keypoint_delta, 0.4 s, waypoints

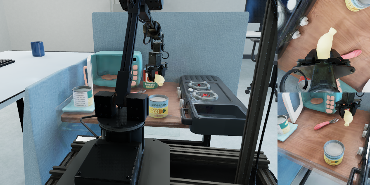R 67 229 812, -1 100 -1, -85 -1 -53, 31. Camera 302, 0 34 94, 100 0 0

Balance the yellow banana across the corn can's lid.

R362458440474499481521500525
